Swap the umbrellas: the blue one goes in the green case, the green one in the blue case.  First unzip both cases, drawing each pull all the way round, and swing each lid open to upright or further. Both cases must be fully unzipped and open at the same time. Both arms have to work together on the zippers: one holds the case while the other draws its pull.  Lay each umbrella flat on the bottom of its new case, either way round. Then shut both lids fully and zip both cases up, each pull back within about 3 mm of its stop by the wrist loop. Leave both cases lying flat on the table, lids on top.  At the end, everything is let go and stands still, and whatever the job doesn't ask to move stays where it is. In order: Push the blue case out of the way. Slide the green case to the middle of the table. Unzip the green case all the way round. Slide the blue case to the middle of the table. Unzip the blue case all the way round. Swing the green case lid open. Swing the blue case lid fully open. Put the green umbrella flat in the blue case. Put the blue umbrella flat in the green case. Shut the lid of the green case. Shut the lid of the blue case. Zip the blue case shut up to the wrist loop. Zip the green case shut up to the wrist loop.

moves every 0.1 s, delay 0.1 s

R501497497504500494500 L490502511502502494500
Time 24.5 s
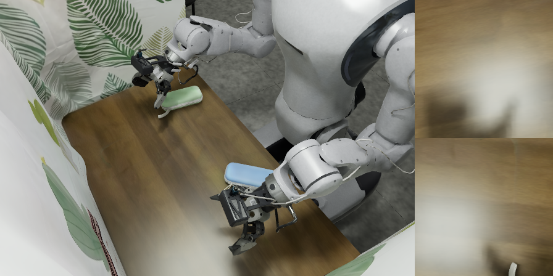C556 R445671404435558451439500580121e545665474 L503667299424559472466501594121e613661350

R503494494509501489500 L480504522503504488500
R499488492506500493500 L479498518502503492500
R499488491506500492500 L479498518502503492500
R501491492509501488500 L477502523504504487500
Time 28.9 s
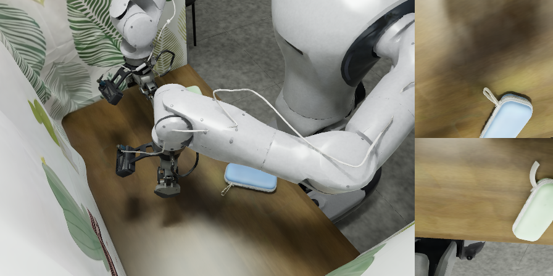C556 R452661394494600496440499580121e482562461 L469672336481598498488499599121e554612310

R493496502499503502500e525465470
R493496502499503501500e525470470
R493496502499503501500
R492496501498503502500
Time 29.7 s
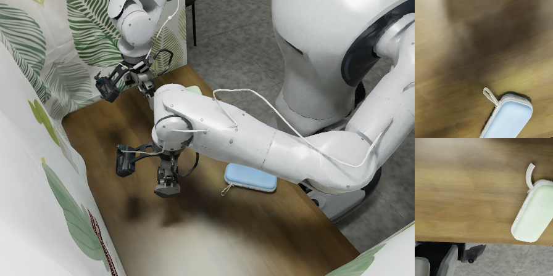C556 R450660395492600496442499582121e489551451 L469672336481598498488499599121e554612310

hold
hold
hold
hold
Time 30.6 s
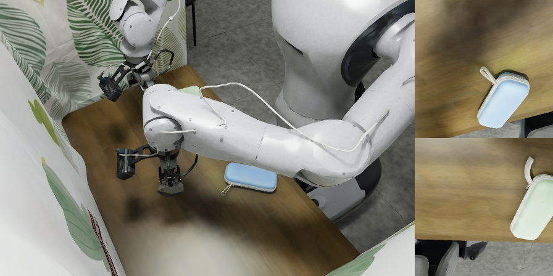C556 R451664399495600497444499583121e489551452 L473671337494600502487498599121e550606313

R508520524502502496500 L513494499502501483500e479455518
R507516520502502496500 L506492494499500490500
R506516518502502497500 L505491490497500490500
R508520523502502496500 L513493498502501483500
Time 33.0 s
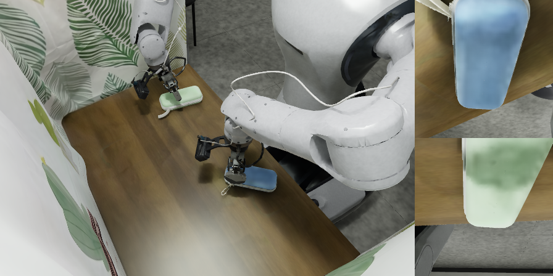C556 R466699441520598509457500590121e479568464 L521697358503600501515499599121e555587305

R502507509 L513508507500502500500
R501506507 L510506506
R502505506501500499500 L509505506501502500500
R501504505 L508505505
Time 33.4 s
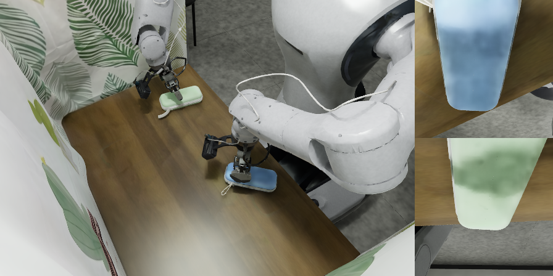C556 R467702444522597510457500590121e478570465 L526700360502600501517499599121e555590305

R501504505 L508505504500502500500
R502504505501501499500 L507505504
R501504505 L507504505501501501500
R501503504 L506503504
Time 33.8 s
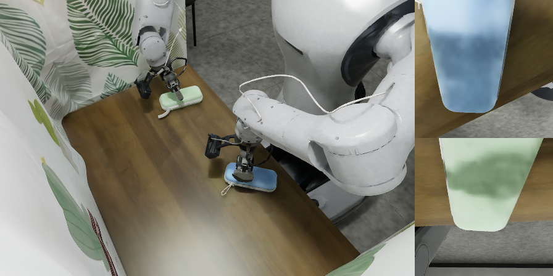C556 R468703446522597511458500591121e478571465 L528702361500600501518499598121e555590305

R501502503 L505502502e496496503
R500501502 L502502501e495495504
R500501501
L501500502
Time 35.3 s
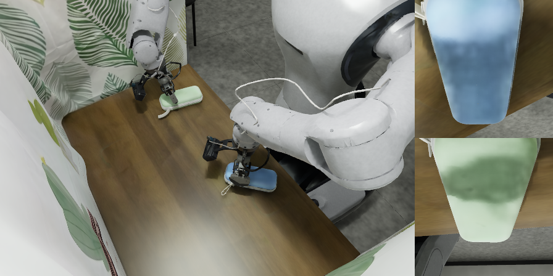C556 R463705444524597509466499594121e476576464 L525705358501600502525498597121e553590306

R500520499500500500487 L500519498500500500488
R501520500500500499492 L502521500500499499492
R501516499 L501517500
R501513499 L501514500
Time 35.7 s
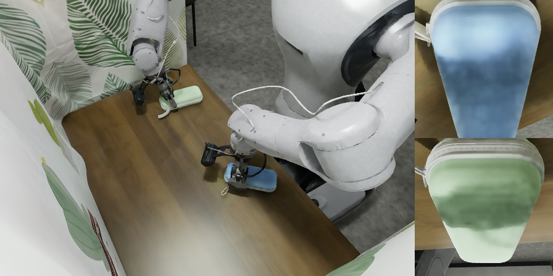C556 R463713444525596509466499594109e475582462 L524712358501600501525498597109e552594308

R500511499 L501512499
R500509499 L501510499
R500507498 L501508500
R500507498 L501507500
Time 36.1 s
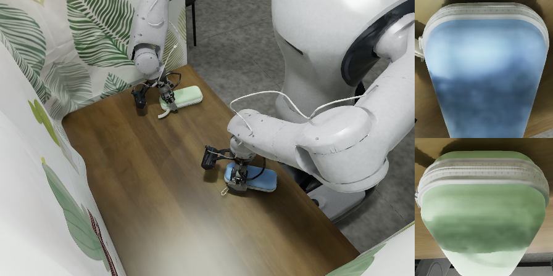C556 R463716444525596510466499594109e474585461 L524715357501600501525498597109e552596308

R500507498 L501507500e502510499
R500507499 L501508499e502510499
R500504498 L501506500
R500502498500500501460 L502503500500500499460
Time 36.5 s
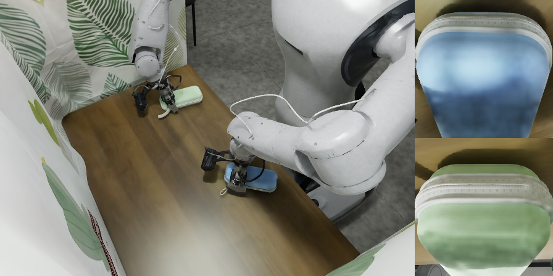C556 R463719444525596510466499594109e474587461 L524718357500600501525499597109e552599309

R499501498500500501460 L502502501500500499460
R501500499500500500465 L502501500500500500464
R501500499500500500477 L502501500500500500469
R501500499500500500477 L502502500500500500469
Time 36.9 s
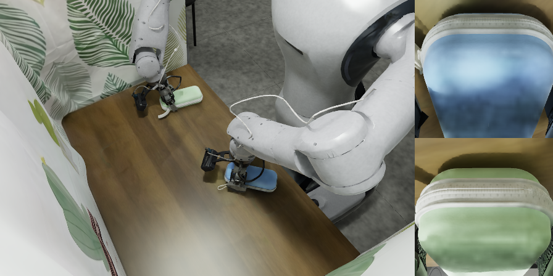C556 R463719444524597510466499594083e474587460 L524718357501600501525499597092e552599309

R501500499500500500477 L501501500500500499469
L501501500
hold
hold
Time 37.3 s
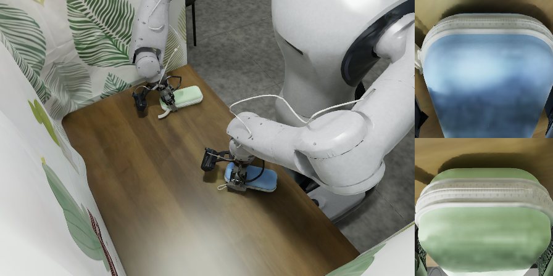C556 R463719443524597510466499594083e474587460 L524718357501600501525499597092e552599309

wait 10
R501494492500504500490
R502488484500508500490
R501490472499512500490
R502495466499516500490
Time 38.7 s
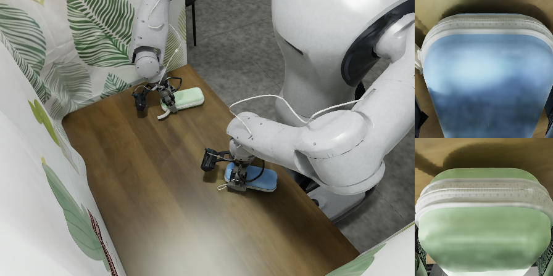C556 R464717439525596508475499597083e474586460 L524718357501600501525499597092e552599309

R500499477500510501490
R501500478500509500490 L502496501500504500490
R503500470500514500490 L502490503500507500490
R502500476500510501490 L501490502500506500490
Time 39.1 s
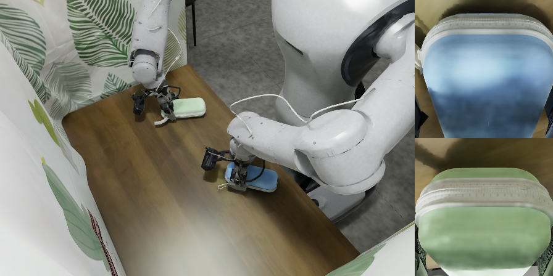C556 R465716428526596503494499600083e474587458 L525717358502600501528498596092e552598309

R502500477500510500490 L498495501500510501490
R503500471500515500490 L500498503500515501490
R502499476499509500490 L500498502499510500490
R504499477500509500490 L500498501499511500490
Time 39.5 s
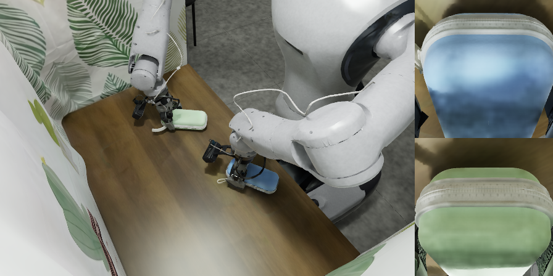C556 R467716417526596498511499599083e474590456 L526716359501600502543498590092e550595311

R504500471501515500490 L500499503500516501490
R504499476499510500490 L499498501499511501490
R503499476499510501490 L500498501499511500490
R505500470500515500490 L501498503500515500490e498498503
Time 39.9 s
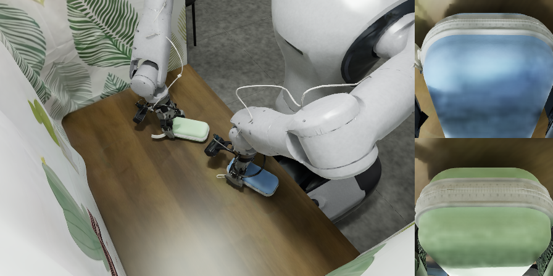C556 R469716406525597493531499595083e474592453 L526716361502600501560498580092e548593313

R506499476500509499490 L500499501500511501490e500500500
R504500477500509500490 L501499502500510500490
R504500470500515501490 L503499503500515500490
R505499476499510500490 L501498502500511501490
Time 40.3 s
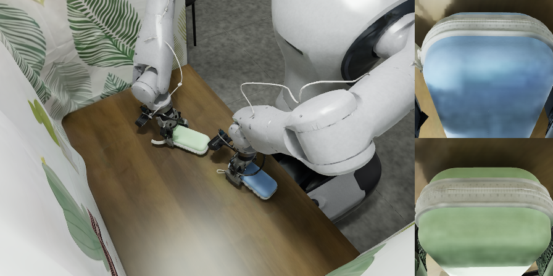C556 R471716397524597490545498589083e475594450 L527716362502600501572498569092e547592314

R506499476500509500490e503500484 L509498502500511501490
R505500469500514501490e504501480 L519499505500515500490
R504499475500509501490 L517499504500511500490
R504499476500509500490 L499499505500511500490
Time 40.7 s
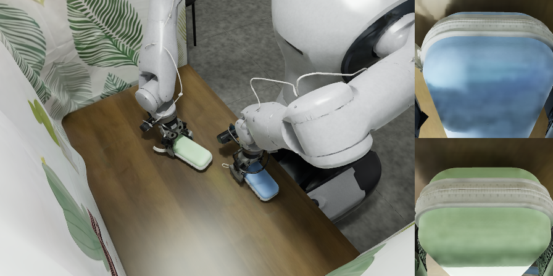C556 R474716386522597486560498580083e476595445 L532716363502600501584498555092e545591317

R505500469500514500490 L486499507499515500490
R505499473499510500490 L484498505499511502490e496501507
R506499474499510501490 L483498504500511502490e497501504
R505499471499513501490 L484499505500513500490
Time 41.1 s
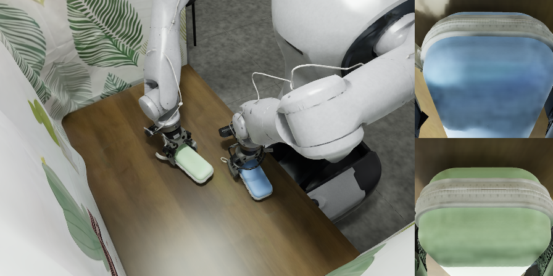C556 R477716376519597483572498569083e477597440 L529716366502600500592498538092e543590320

R507498473499510500490 L483499505500511501490
R504501479500508500490e502516498 L484500503500509501490
R503502481500507500490e501520502 L486501501500508501490
R504502482498507500490 L488501501500506501490
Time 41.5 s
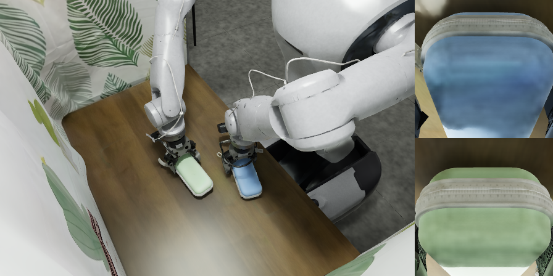C556 R479716366516597481581498558083e479601436 L524716368503600500597497523092e541590323

R502502486499506500490 L491501501500505501490
R501501489500505500490 L492501501500504501490
R499500490499504500490e501517506 L494501500500504500490
R499500491499503500490e500519509 L495501500500503500490
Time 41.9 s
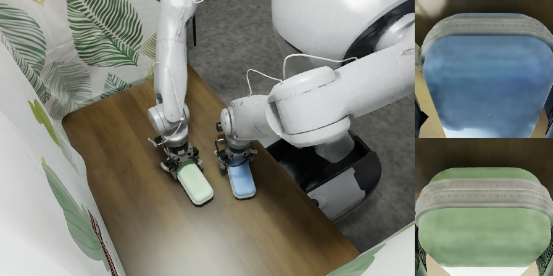C556 R481717361514597479586498552083e480605435 L521717368502600500599498516092e540590325

R500501494499503499490 L496501500
R499502495499502500490 L496501501500502501490
R498502494499503501490 L496502501500503501490
R499501495e502515506 L497502500
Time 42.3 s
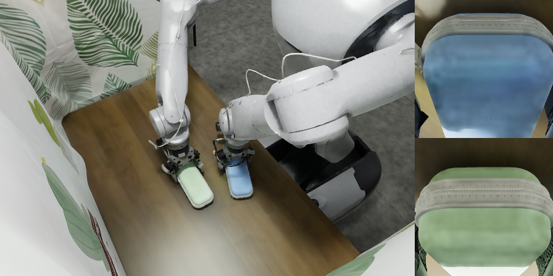C556 R481718359514597478587498549083e480610437 L520717369502600500599498513092e540591326

R499501497e501516508 L498502500
R499502499 L498502499
R497501500500501500538 L498501499500500500530
R497501501500500500538 L498501499500500500530
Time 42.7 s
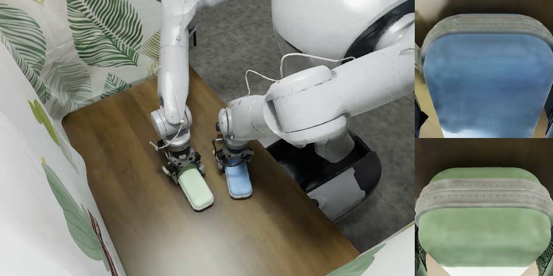C556 R482719358514597478588499548087e480614439 L520718369502600500599498512094e539591327

R497500501500500500529 L499500500500500500524
R497500500500500500509 L500500500500500500506
R497500500
hold
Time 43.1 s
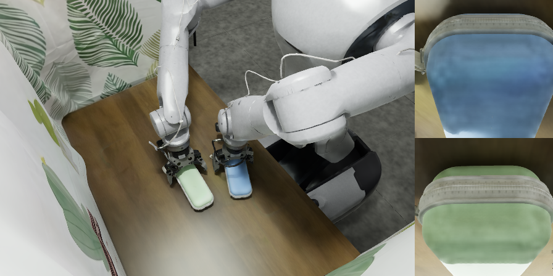C556 R481719358514597478588498548120e480614439 L519718369502600500599498512120e540591327

hold
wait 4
R500478500 L500477500
R500455500 L500454500
R487460506503494504500 L491462489500493501500
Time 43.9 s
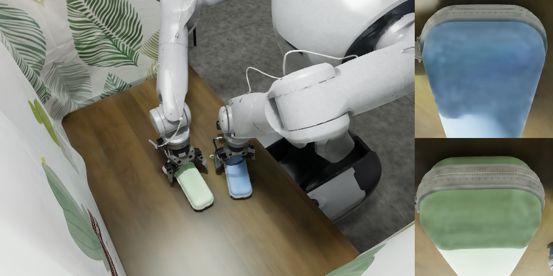C556 R482714359515597479588497548120e479612440 L520713369503600500599497512120e540588325

R477478516507488508500e496489505 L488482478499486501500e513491478
R474491521509486509500e499496502 L488491472499482501500e514500476
R476494519508486507500 L488492475501481501500
R484497512504469507500 L488492474500482501500
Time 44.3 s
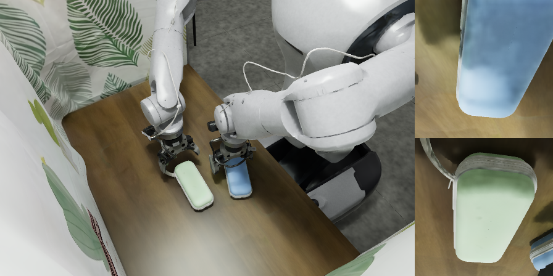C556 R473705366508599492576500565120e478606442 L517704359503600501594497535120e546582317

R493498503499452506500 L487491473499482501500
R500499500498448504500 L487491473499482501500
R500499501498445504500e503474484 L487491472499482501500
R499499503498439505500e506462475 L487491472500482501500e514501483
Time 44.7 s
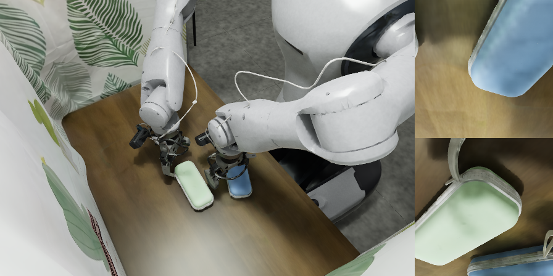C556 R472705366506600492529506596120e478603440 L513702350502600501583498555120e550581311

R497498506499431506500e510458471 L486491472500482501500e515503483
R487497520506442508500e511463473 L488492474500481501500
R477496533513457509500e511470477 L489492474500481501500
R479496519509485507500 L489492473500482501500
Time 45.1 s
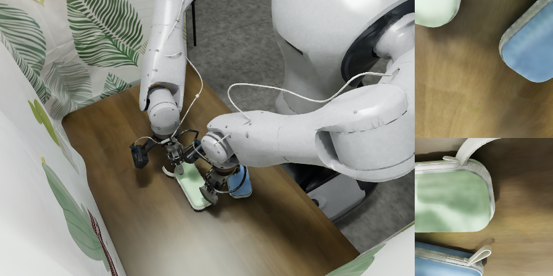C556 R470705369503600496459505591120e480593432 L509698339501600501566498575120e555582305

R492497502502498503500 L488491473499482501500
L488491473499482500500
R498499501 L487491473500482501500
L483501492500481501500e500513498
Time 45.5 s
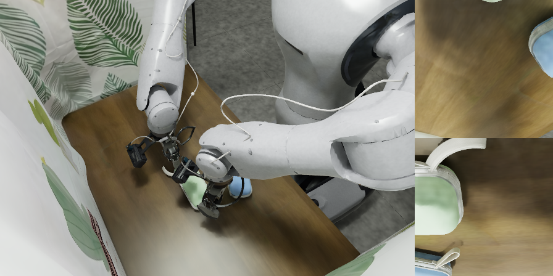C556 R466704371499600501453499588120e482590429 L505695328501600501545498590120e558582303

L481511512501481501500
L483515523502484500500
L485513518501487500500
L487510514501489501500
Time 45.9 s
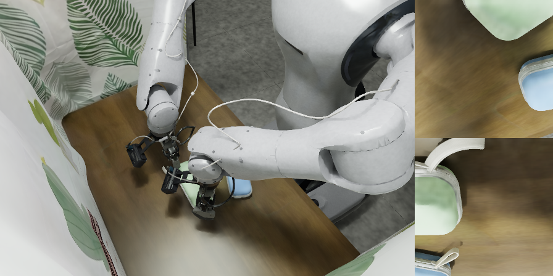C556 R466704372499600501453499588120e482590429 L498699332500600502520498598120e556588304

L492506508501494501500
L497502503501475500500
L499500501501453499500
L501500502502447499500e516531489
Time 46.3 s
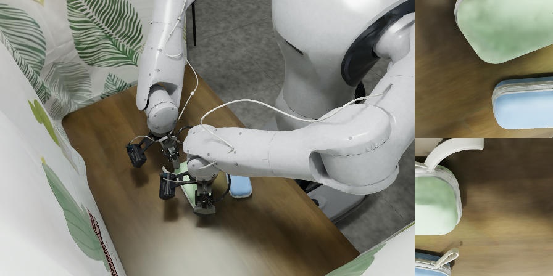C556 R466704372499600501453499588120e482590429 L495701334499600502488498599120e555593305

L500500503502447499500e520540489
L501501505503446499500
L501501505503446499500
L501499494499435498500e492480504
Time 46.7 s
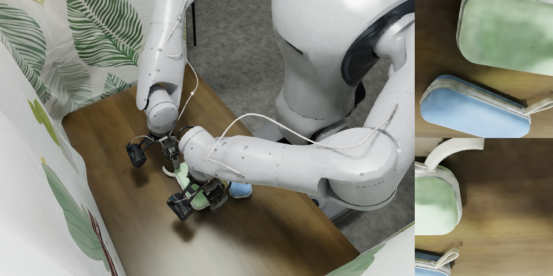C556 R466704372499600501453499588120e482590429 L495701337497600506429494570120e559602303

L504498489498422496500e494485502
L509499488498411493500e496490502
L515500486498401489500e499497500
L518504487498413486500
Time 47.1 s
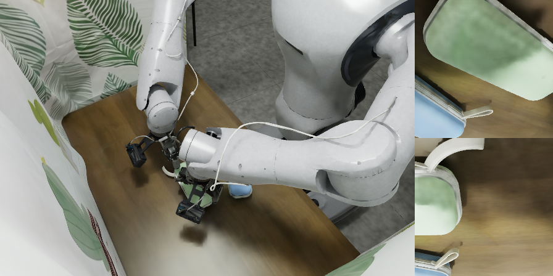C556 R466704372499600501453499588120e482590429 L489700339488599509405486529120e557599303

L523507490499428484500
L526509495499446483500
L521509502500467487500
L505505507501489496500
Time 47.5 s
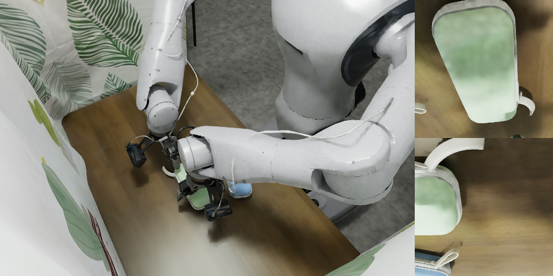C556 R466704372499600501453499588120e482589429 L492703338497600502409498459120e556601305

L496503505501496500500
Re502496497 L495503504500496500500e500513503
Re502496497 L496503505500496500500e501515503
L497502506501497500500
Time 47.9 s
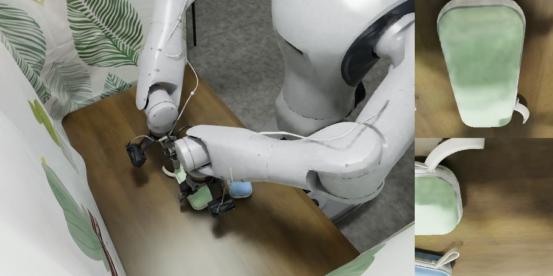C556 R466704372499600501453499588120e482589429 L491704339497600501411498454120e556604306

L498501502
hold
hold
hold
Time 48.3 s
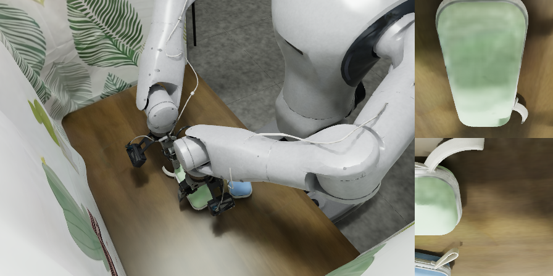C556 R466704372499600501453499588120e482589429 L491704340497600502412498453120e556605306

hold
hold
hold
L501511500501500500489
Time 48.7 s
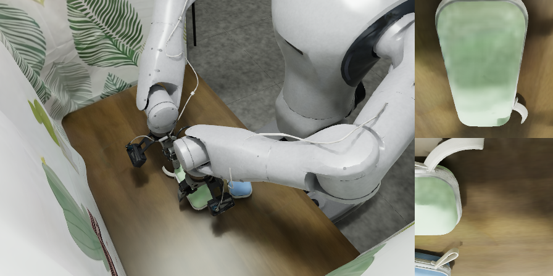C556 R466704372499600501453499588120e482589429 L490704340497600502412498453120e556606307

L502521499501500500489
L505524498500500499492
L504519499
L503515500e503514503
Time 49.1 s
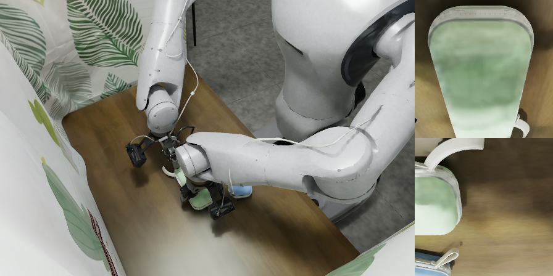C556 R466704372499600501453499588120e482589429 L491712339496600503412498452109e556610308

L503512500e503513502
L503508501
L501506500
L500506500
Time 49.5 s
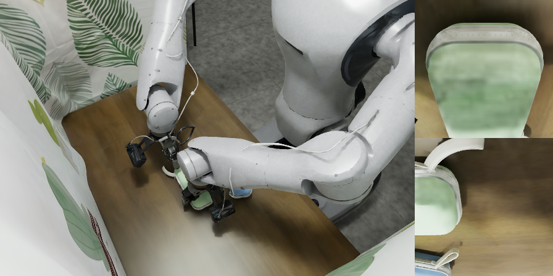C556 R466704372499600501453499588120e482589429 L491715339497600502412498452109e556613309

L501507500
L502507500
L502508500
L501505500
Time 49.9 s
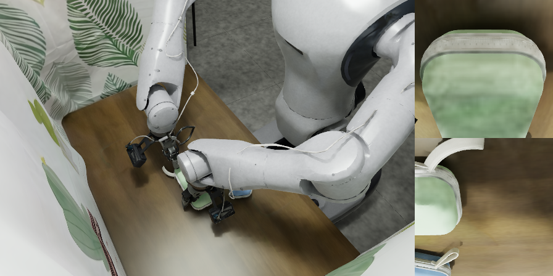C556 R466704372499600501453499588120e482589429 L491718339497600503412498452109e556614310

L501502500500501499460
L501500500500501500460
L501500500500500500465
L501500500500500500477
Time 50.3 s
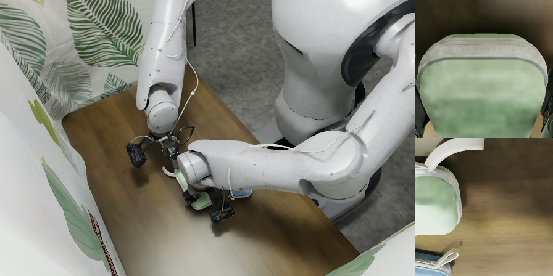C556 R466704372499600501453499588120e482589429 L491719339497600503412498453084e556615310

L501500500500500500477
L501500500500500500477
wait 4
R490503509
R481506518
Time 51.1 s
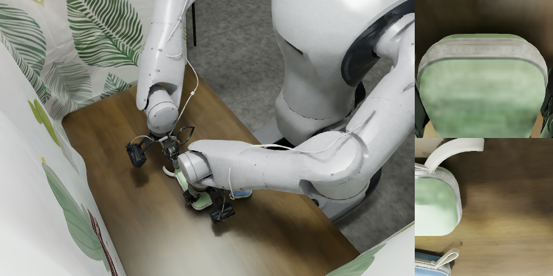C556 R466704372499600501452499588120e482589429 L491719340497600503412498452084e556615310

R477513523
R480519521
R490528513
R497533507
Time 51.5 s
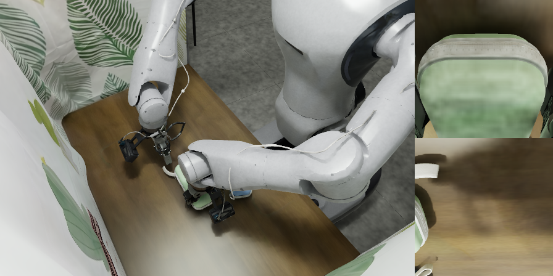C556 R458710379499600500453499588120e480592432 L491719340497600503412498452084e556615310

R502530501
R501524499
R499513492
R500505486
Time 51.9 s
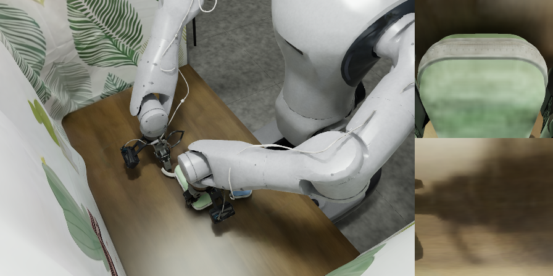C556 R457719378499600501453499588120e482601429 L491719340497600503412498452084e556615310

R501501482
R504501482
R507502488
R507502493
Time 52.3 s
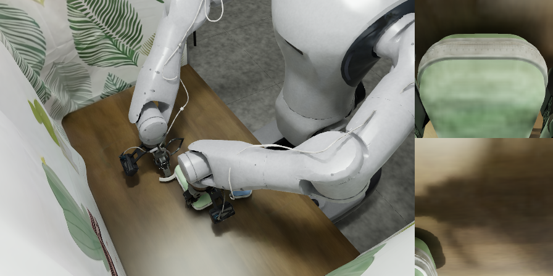C556 R457720372499600501453499588120e485604425 L491719340497600503412498452084e556615310

R508501500
R509501503
R506500507
R504501508
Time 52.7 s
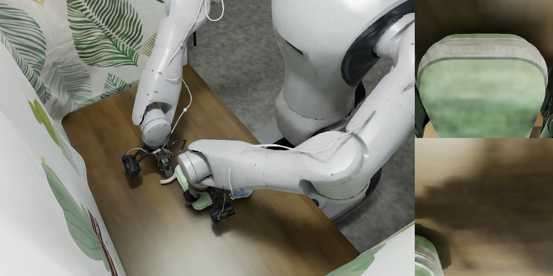C556 R458720372497600501453498588120e485604425 L492719340497600503412498453084e556615310

R503501509
R503502510
R504501512
R504501514
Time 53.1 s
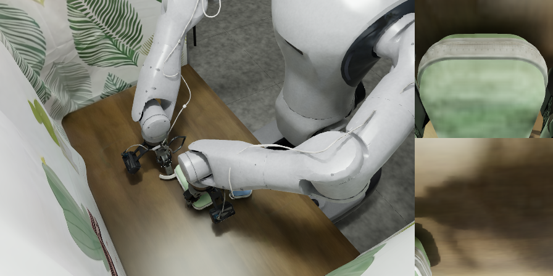C556 R458720375498600501453499588120e483602427 L492719340497600503412499453084e556615310

R507501515
R510501515
R515500514
R520500513
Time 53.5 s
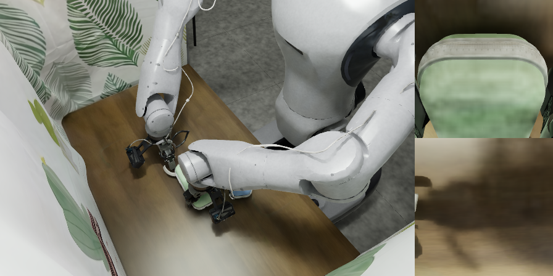C556 R461720380498600501453499588120e481599431 L492719340497600503412499453084e556615310

R521500512
R521500511
R519499510
R518499509
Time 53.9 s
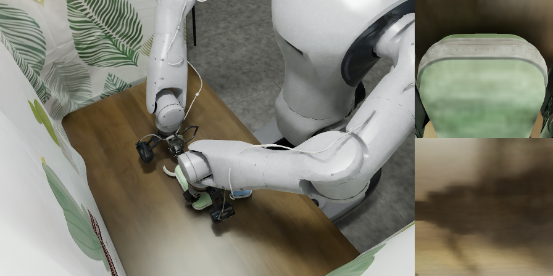C556 R469720385498600501453499588120e479597435 L492719340497600503412499452084e556615310

R514500507500496499500
R511500504500493499500
R510500500500491499500
R511500498500491499500
